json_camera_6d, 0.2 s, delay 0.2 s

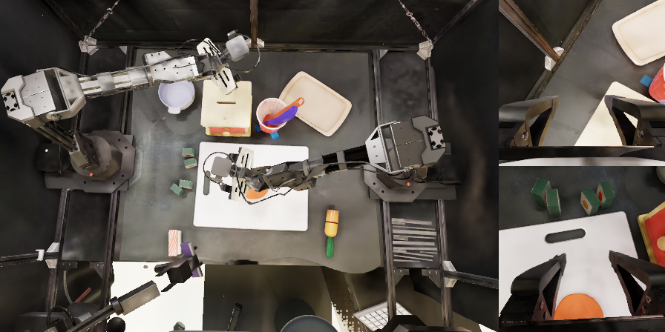R -79 20 958, -64 -5 77, 20 -97 11, 57. L -50 -291 935, 44 -28 85, 50 86 3, 58. Camera 1019, -1 -20 -98
{"right": {"position": [-0.079, 0.020, 0.958], "rotation": [-0.744, -0.228, -0.628, 0.204, -0.973, 0.111], "gripper": 0.057}, "left": {"position": [-0.050, -0.291, 0.935], "rotation": [0.746, -0.416, -0.520, 0.502, 0.865, 0.028], "gripper": 0.058}}

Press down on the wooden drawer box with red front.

{"right": {"position": [-0.082, -0.004, 0.957], "rotation": [-0.671, -0.449, -0.590, 0.495, -0.864, 0.093], "gripper": 0.044}, "left": {"position": [-0.059, -0.271, 0.939], "rotation": [0.753, -0.591, -0.289, 0.615, 0.788, -0.009], "gripper": 0.058}}
